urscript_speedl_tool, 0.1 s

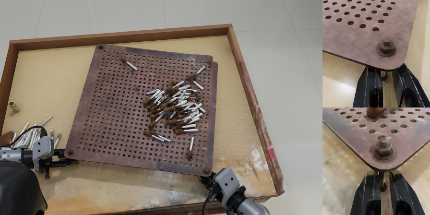R 116 766 249, -61 34 72, 76 1 65, 11. L -243 758 295, 89 41 22, 23 1 -97, 14. Camera 788, 0 86 52, 100 0 0

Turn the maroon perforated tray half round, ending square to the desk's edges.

speedl(in_tool([0.002, 0.038, 0.009, -0.10, 0.01, 0.03]), a=5) # right
rq_move(255) # right
speedl(in_tool([0.006, 0.038, 0.014, -0.08, 0.01, 0.04]), a=5) # left
rq_move(220) # left
